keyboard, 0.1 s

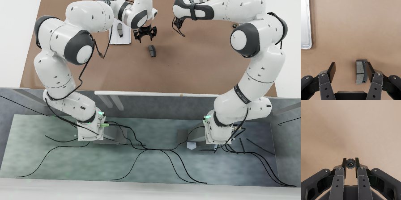R 200 1006 813, 2 100 -1, 61 -1 79, 20. L -24 1015 708, 2 100 -3, 98 -1 19, 68. Camera 1069, 1 96 29, 100 -1 0

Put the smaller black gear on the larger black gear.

R> d12 w2 x20 L> d6 f1 s4
